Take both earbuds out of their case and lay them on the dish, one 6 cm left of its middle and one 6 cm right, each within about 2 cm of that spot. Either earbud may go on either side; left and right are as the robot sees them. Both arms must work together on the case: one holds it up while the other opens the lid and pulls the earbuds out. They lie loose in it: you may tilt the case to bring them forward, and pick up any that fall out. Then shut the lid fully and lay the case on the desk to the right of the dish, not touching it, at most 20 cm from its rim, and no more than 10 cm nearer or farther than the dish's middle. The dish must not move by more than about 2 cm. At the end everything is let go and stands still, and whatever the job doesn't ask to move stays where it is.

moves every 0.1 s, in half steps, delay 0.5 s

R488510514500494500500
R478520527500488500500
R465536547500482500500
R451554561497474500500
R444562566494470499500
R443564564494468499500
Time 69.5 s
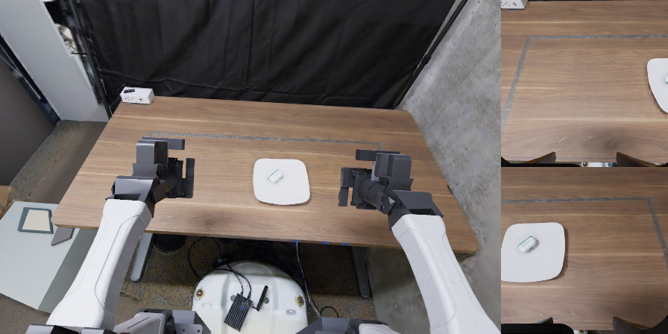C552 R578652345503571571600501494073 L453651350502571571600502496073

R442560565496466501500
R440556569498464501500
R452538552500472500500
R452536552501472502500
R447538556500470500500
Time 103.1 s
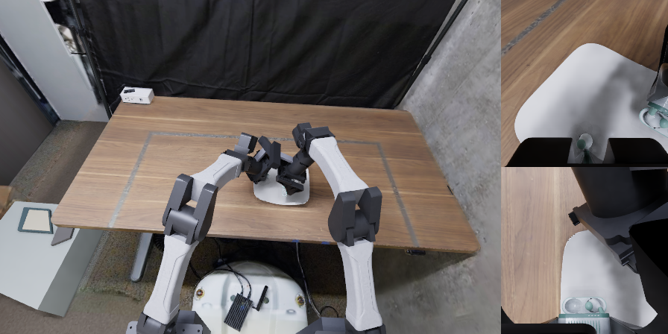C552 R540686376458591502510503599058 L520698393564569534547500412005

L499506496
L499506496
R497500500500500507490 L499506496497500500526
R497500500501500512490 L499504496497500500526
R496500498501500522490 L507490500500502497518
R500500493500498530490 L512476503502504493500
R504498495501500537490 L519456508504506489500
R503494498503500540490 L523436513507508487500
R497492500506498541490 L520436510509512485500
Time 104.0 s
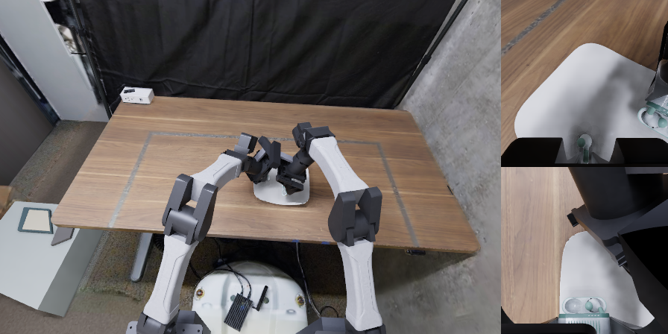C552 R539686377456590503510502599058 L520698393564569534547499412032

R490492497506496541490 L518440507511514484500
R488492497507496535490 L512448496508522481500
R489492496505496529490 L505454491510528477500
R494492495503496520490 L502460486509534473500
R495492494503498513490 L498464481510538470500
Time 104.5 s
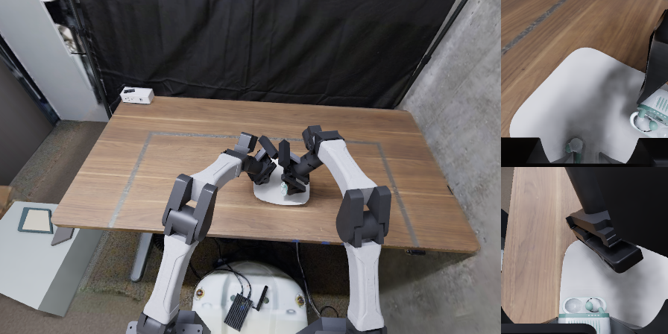C552 R540687377439579504512504599058 L523695392569566531543497410031

R498496491500498507490 L501464479511542469500
R500498490 L506464475511544469500
R501500489 L509464473511544469500
R503500490 L507468470508544468500
R505500494 L508476474506538472500
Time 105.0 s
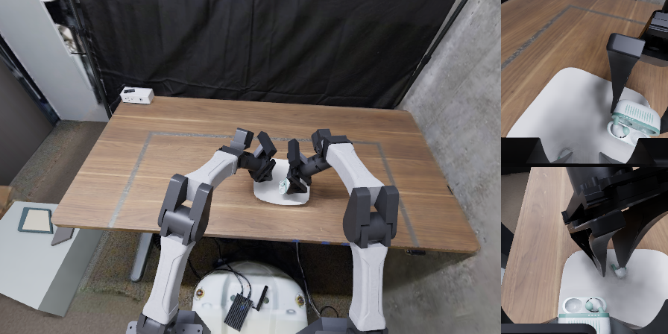C552 R538686378428569506510503599058 L524689389581555520528493404031

R503500498 L507482482506532478500
L510504487502522486500
L514524489498514491500
L517542492495508496500
L521550494492504499500
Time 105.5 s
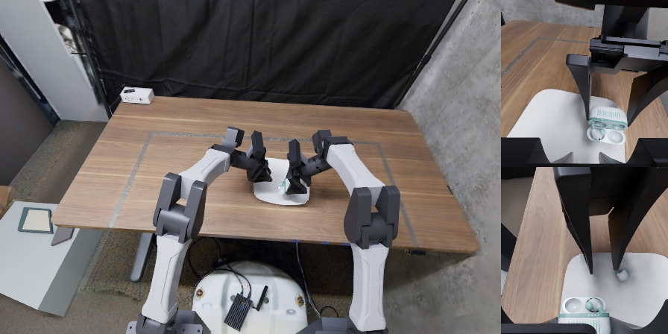C552 R538685377426567505509503600058 L526681384593537501503496400031

L519554498493502500500
L519554498493502500500
L520552500494502502500
L521552501494502502500
L523554500494500502500
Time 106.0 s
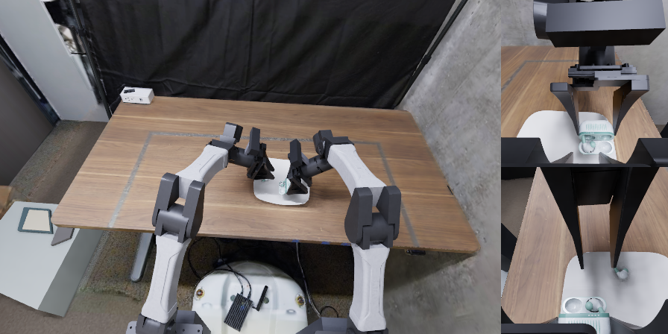C552 R538685376426567505510503599058 L527676382595530495494501400031

L521556501494500502500
L515556503494498502500
L510550507494498502500
L507548510
L506546511
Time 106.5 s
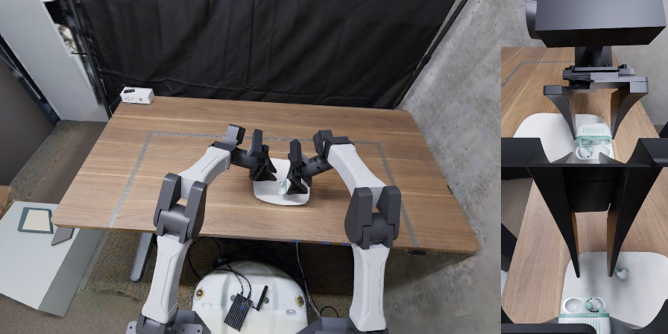C552 R538685376426567505510503599058 L530676380595530493493500400031

L506546511
L503542508
L504530505
L504510505
L504496505
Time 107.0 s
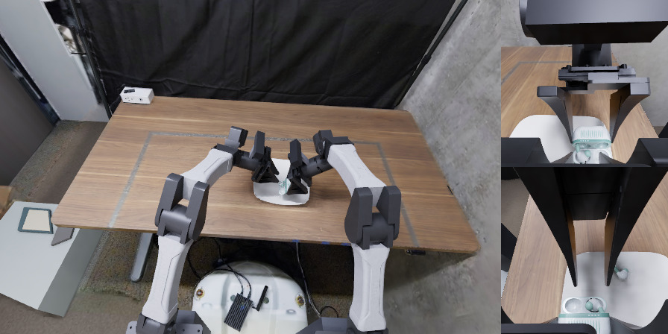C552 R538685376426567505510503599058 L531678380595529493493500400031

L502494506
L499494506
L498494504
L498494504
L500494503
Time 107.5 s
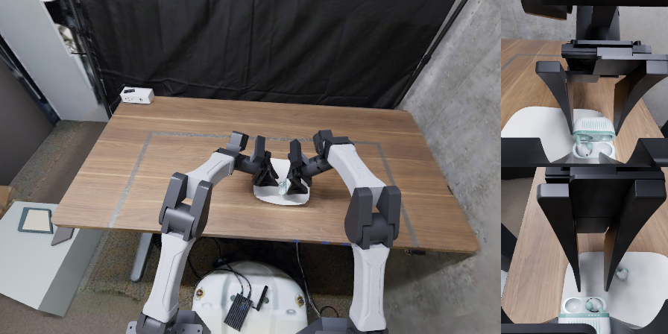C552 R538685376426567505510503599058 L532684380595530492493496400031

L500494503
L500494503
L500494503
L500494503
L504496502504500502500
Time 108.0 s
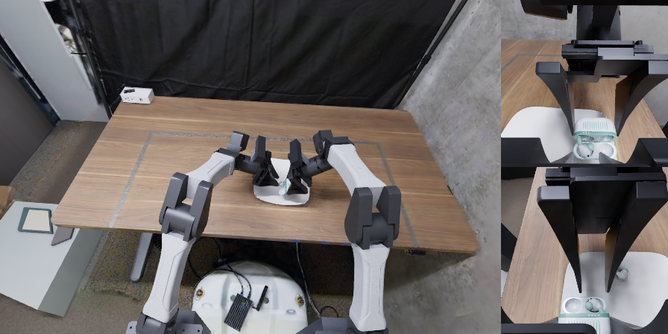C552 R538685376426567505510503599058 L532684381595531493493497400031

L510502500504500505500
L513508497503498508500
L518510494505498509500
L515512493503500508500
L514510495503500508500
L510510497503498508500
L509508498505498506500
L510506497
L506504498
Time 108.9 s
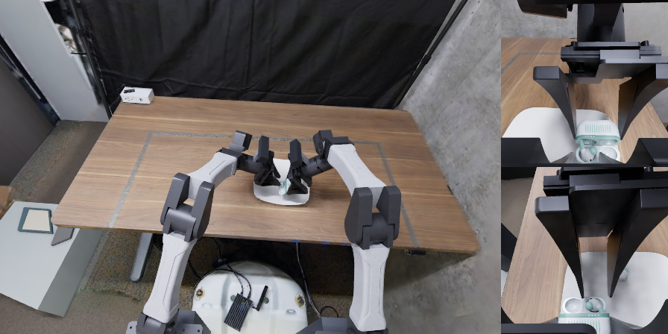C552 R538685376426567505510503599058 L534685381594534494494499400031

L503502498
hold
hold
L506502498
L508504497504502502500
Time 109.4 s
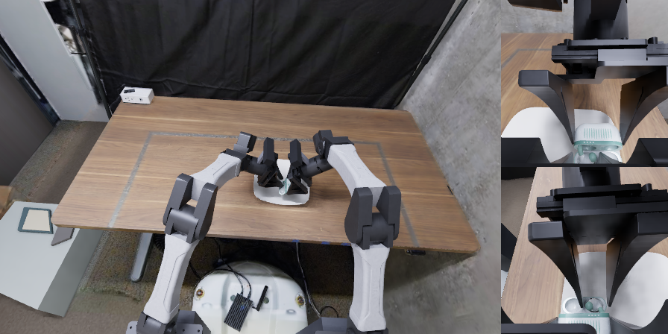C552 R538685376426567505510503599058 L536686380593537495495500400031

L508504497502502503495
L505504496501502502495
L503502498501500502492
L500502497500500500492
L500502497500500500495
L500502497500502500492
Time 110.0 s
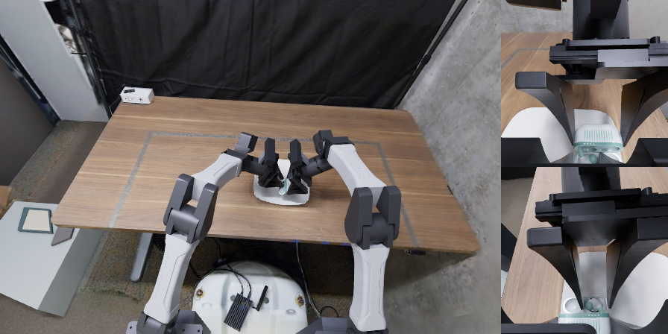C552 R538685376426567505510503599058 L537686380592538496495501400027

L500502497500502500495
L500502497500500500495
L500502497500500500506
hold
hold
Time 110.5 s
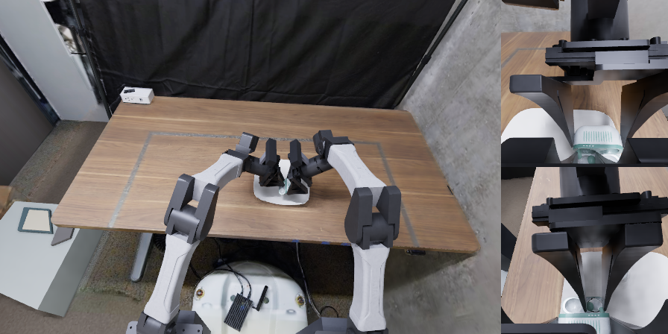C552 R538685377426568505510503599058 L537686380592538496495502400019

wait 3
L500498497499502498509
L500494497499504496500
L500490497500504493500
L499486498500506493500
L498482497500506490500
L496480498500508487500
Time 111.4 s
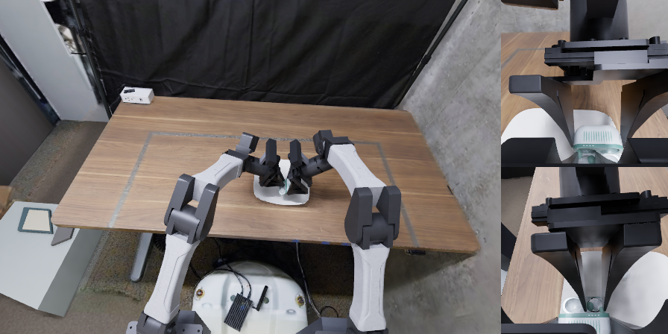C552 R539686377427568505510503599058 L537687380592538496495502400019

L498480497500508487500
L499482496499508488500
L499484496500506490500
L499486498500504493500
L497488500500504493500
L496490498498504494500
L497490500
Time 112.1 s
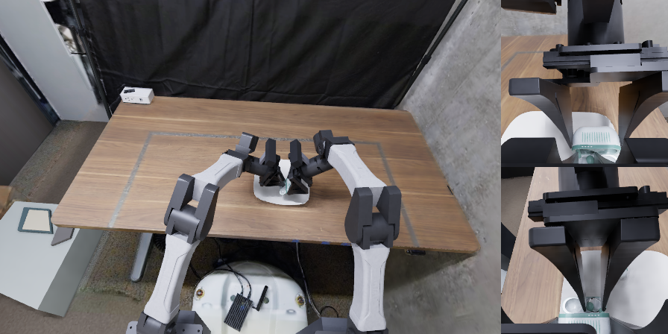C552 R539686377427568505510503599058 L538686380593536494493502400018

L499492498
R503502500 L502494499
R506504501 L503496500
R506504501 L503496500
R504504499 L501496502
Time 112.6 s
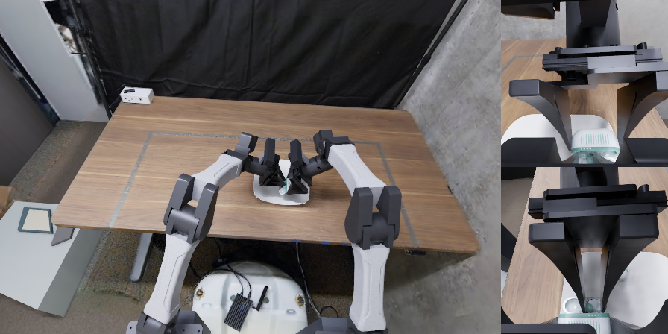C552 R538685377426567505510503599058 L537685380594534493492502400018

R503504500 L501496502
R503504500
R503504500
R503504500
R503504500
R503502500
R503504500
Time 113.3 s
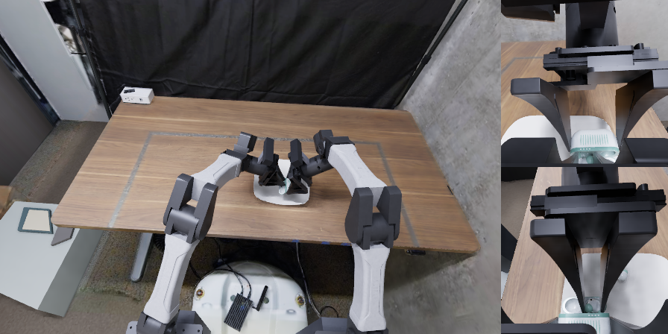C552 R538685377426567505510503599058 L537684379594533492491502400018

R506502501499500498508 L501496504
R507502502 L501496504
R508502501499502498500 L499494506503500498500
R510506500 L498496504
R514508499497504500508 L496494505504500495500
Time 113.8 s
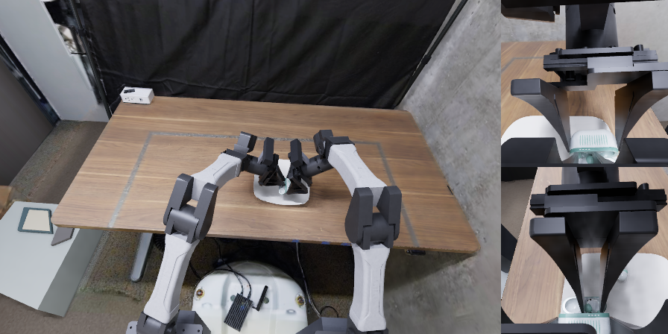C552 R538685377426567505510503599058 L537684379594533492491501400018

R520508500 L495490506505502494500
R524508502497506500500 L493488508507502492500
R530508502497508500500 L491486512507502492500
R532506503497508500500 L488490514505498494500
R530506502497508502500 L487494515505496496495
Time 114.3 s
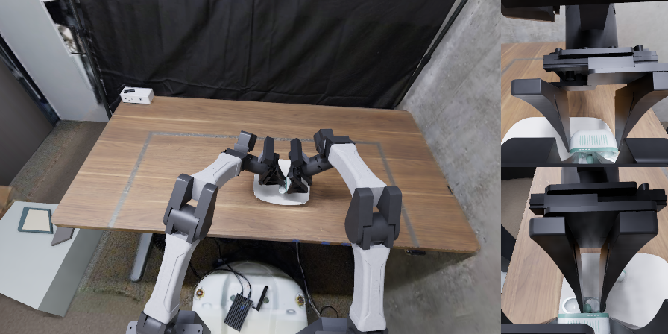C552 R538684377426567506510502600060 L537683380594532492490502400018

R527504502497506502500 L485502514503494498495
R524504502497506502500 L481506512500494500495
R500500500500500500500 L500500500500500500495
R500500500 L500500500500500500495
hold
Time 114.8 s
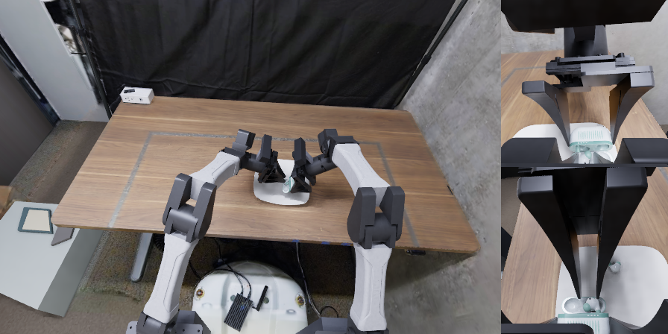C552 R543685378427568509513501599060 L537680381596527490488506401014

L499510498
L499516498496496505500
R496498501 L497516500496496505500
R497498502 L497516500496496505500
R497498502501500502490 L497522500496494508529
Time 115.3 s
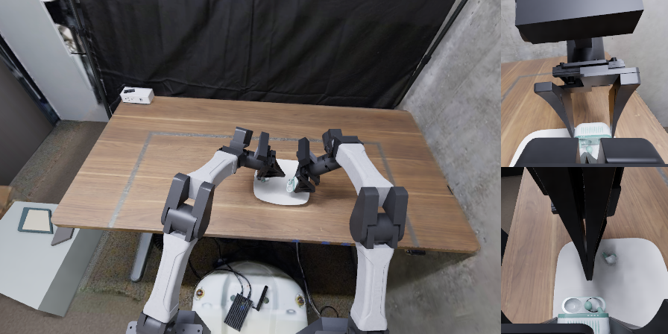C552 R546685379428569510515502599060 L537677382597523489487510401000

R497498502 L497524500495494509529
R497498502 L501534502494490515516
R497498502 L501544504494486522500
R497498502 L498542504493486520500
R497498502 L503544500494486522500
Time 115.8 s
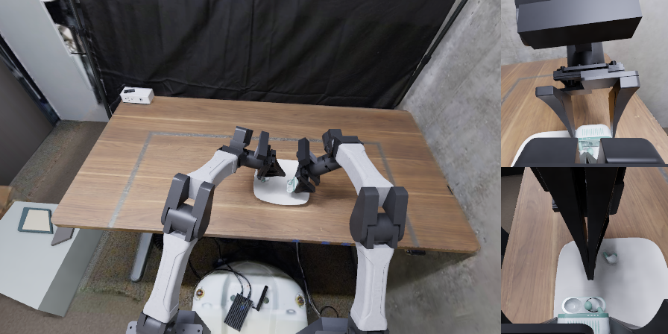C552 R546685378428569510515502599060 L537677382597523489487510401013

L506544498494486522500
L504546499494486522500
L502544496493486520500
L502544496493488520500
L501546494491486522500
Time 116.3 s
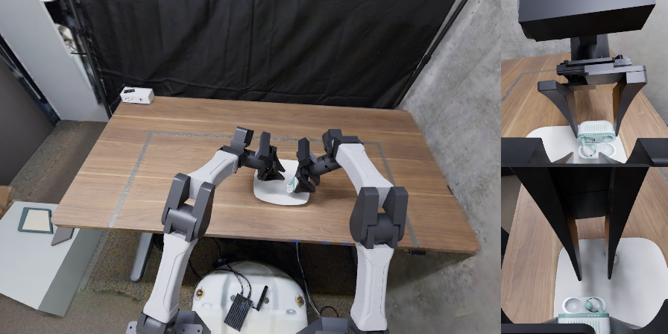C552 R546685378428569510515502599059 L537679383596528493490510401029

L500544493491488522500
L498540491491490517500
L494536492491492515500
L492532493491492512500
L491532495491492512500
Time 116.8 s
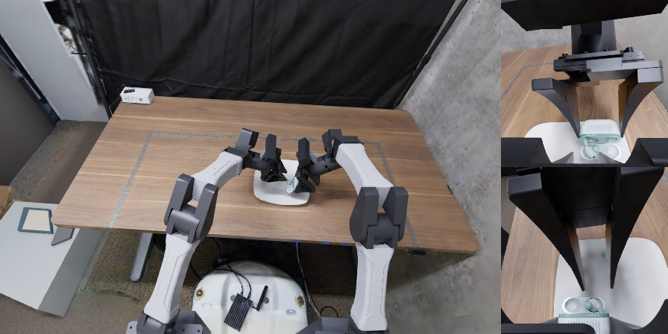C552 R546685378428569510515502599059 L539682384594534497493512401029

L492532493491492512500
L493528490490494510500
L494524489490496507500
L496520488491498505500
L498516491492500503500
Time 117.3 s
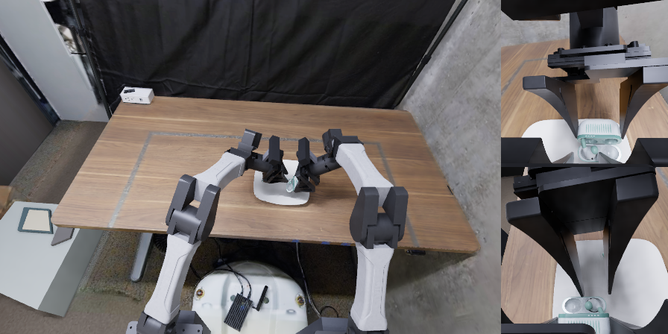C552 R545685379428568510515501599059 L540683384593537499495512401029

L498510494
L500504497
hold
hold
hold
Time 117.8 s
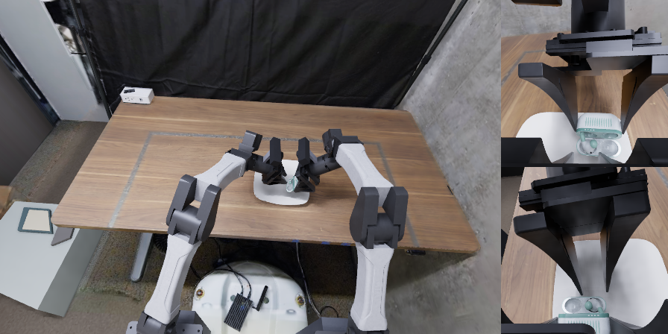C552 R545685379428568510515501599059 L539686383591541500497508400029

L501500502499504496500
L502496503497506492500
L502490503493514488500
L504478505491520482500
L505466504490524477500
L501462502492526476500
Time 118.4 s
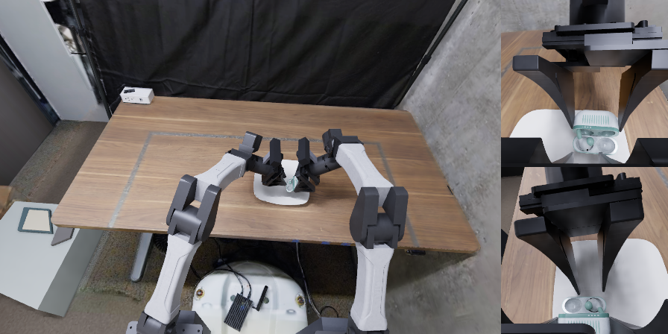C552 R545685379428568510515501599059 L539687383591542500497507400029

L499464498493522478500
L495468494493520480500
L493474490495514486500
L492478493499510488500
L489480496501506492500
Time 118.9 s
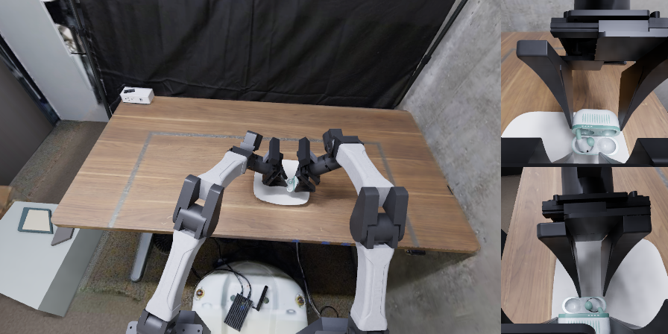C552 R546685379428569511515501599059 L541688384593535489488499401029

L491480502504504492500
L492480506504502492500
L492480509505502494500
L493482510505500494500
L496484508505500496500
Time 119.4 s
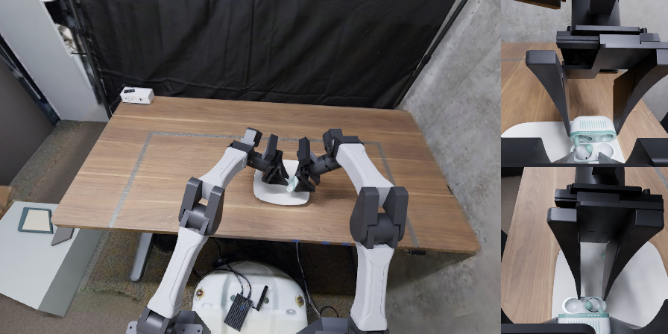C552 R546685379428568510515501599059 L541687382594529480481495402029

L498492504
L504492502
L504494502
L504494502
L503496500
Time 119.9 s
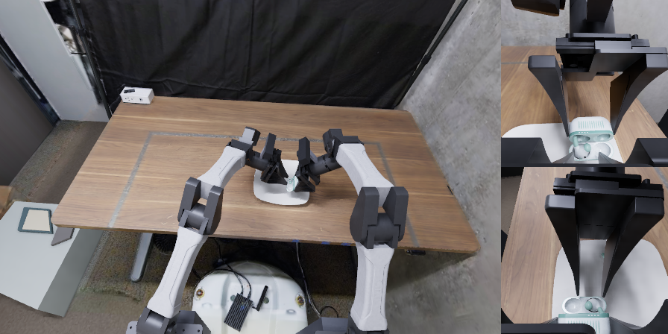C552 R546685379428568510515501599059 L540685383594527480480496402029

hold
hold
hold
L509502498503500500500
L513506497505500504500
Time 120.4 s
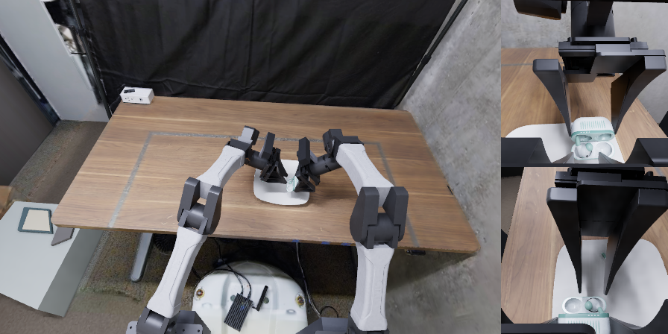C552 R546685379428568510515501599059 L540684383594527480480497402029

L516510498506500505500
L517512499508498507500
L518512501508498507500
L517514502509498508500
L515516503509496508500
L514514505509496508500
L513512507510496507500
L509510505508498507500
L505508506506498505500
L503506508506496505500
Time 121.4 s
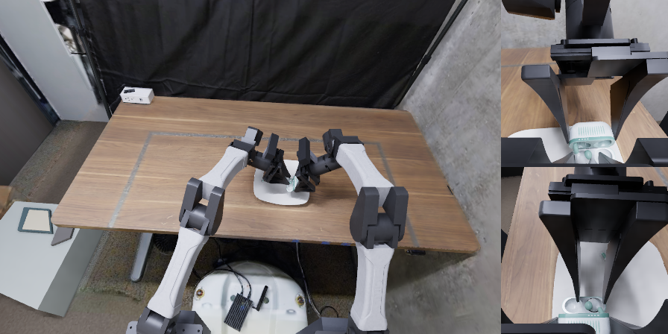C552 R546685379428568510515501599059 L543685382594528479479499402029

L502508506504496505500
L502508506504496505500
L502508503
L501506502
hold
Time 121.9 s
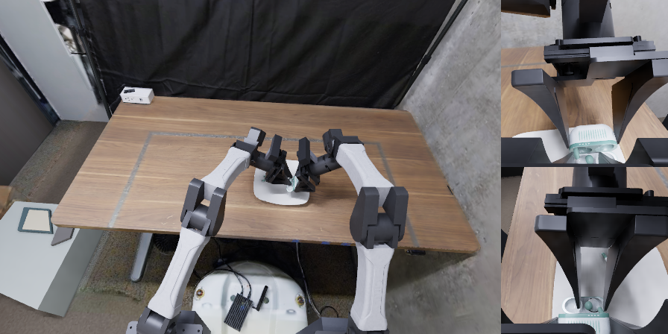C552 R546685379428568510515501599059 L544685382593530480478501402029

hold
hold
R498496501 L497496500
R498496501 L497496500
R498496501 L497496500
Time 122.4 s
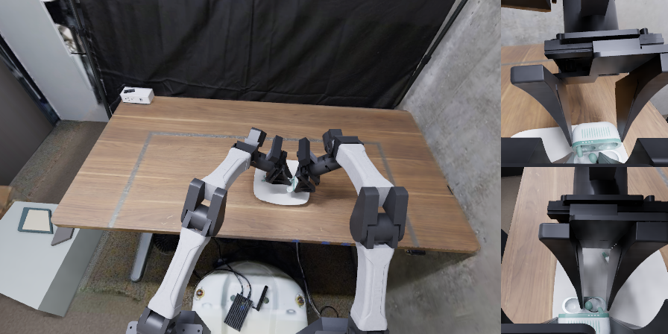C552 R546685379428569510515502599059 L544687383593532481479503402029

R497496502 L497496500
R497496502 L497496502
R498496501 L498496501
R497496502 L498494501500500500500
R497496502 L500490500499502498500
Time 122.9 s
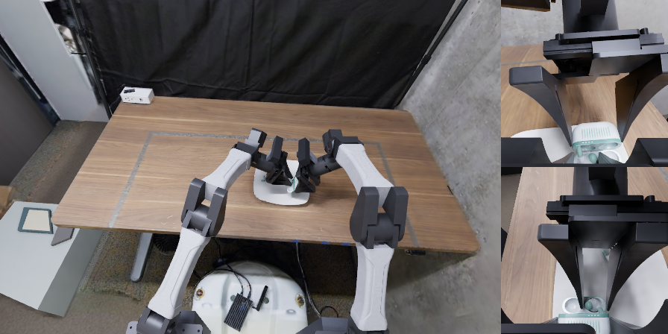C552 R546685379429569510516502599059 L545687383593532481479503402029

R498496501 L500490500500502497495
R498496501 L502490499500502497495
L502492499500502497491
L502492499500502497491
L502492499500502497495
L502492499500502497491
L502492499500502497495
L502492499500502497495
L502492499500502497495
